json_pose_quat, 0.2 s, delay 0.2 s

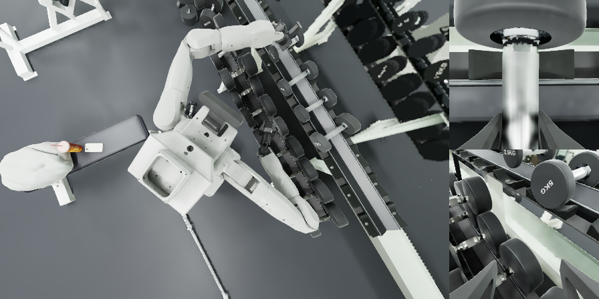R 414 -205 744, 90 42 -9, 43 -87 24, 57. L 857 24 849, 59 -26 -76, -41 -91 0, 32. Base. Camera -20 -115 1708, 10 4 -99, 62 -79 4
{"right": {"position": [0.414, -0.205, 0.744], "rotation": [0.065, -0.695, -0.247, -0.673], "gripper": 0.057}, "left": {"position": [0.857, 0.024, 0.849], "rotation": [0.070, 0.918, -0.196, 0.339], "gripper": 0.032}, "base": [0.000, 0.000, 0.000]}

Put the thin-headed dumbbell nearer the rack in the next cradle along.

{"right": {"gripper": 0.058}, "left": {"position": [0.834, 0.025, 0.846], "rotation": [0.074, 0.918, -0.201, 0.334], "gripper": 0.000}, "base": [0.000, 0.000, 0.001]}
